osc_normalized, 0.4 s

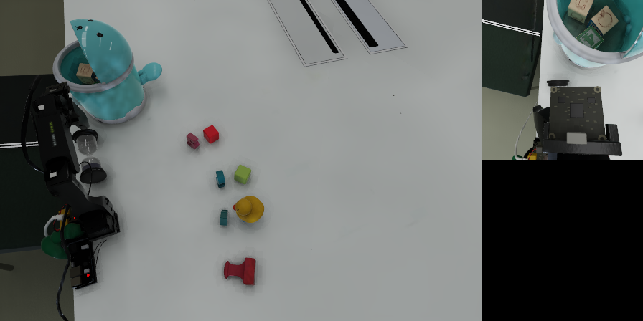R -9 155 102, 0 32 -95, 100 1 0, 40. Camera 148 -200 523, 21 43 -88, 94 -34 6

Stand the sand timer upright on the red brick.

[-0.018, -0.050, -0.104, -0.368, -0.005, 0.019, -0.08]
